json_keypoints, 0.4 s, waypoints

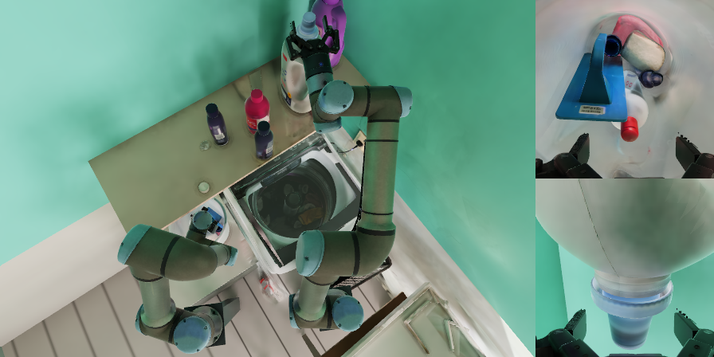R 828 -209 1084, 96 6 27, -6 100 0, 88. L 463 308 276, 19 28 -94, -83 56 0, 88. Camera 146 -8 1750, 32 -4 -95, -12 -99 0
{"right": {"points": [712.7, -216.7, 1051.1, 831.4, -262.8, 1084.0, 824.4, -155.4, 1083.5]}, "left": {"points": [439.4, 274.4, 388.4, 418.1, 338.6, 275.6, 506.9, 277.9, 275.7]}}

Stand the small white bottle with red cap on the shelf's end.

{"right": {"points": [641.4, -231.6, 1079.7, 763.6, -272.8, 1105.3, 752.7, -166.0, 1104.1]}, "left": {"points": [439.6, 274.5, 388.4, 418.4, 338.7, 275.6, 507.2, 277.9, 275.6]}}
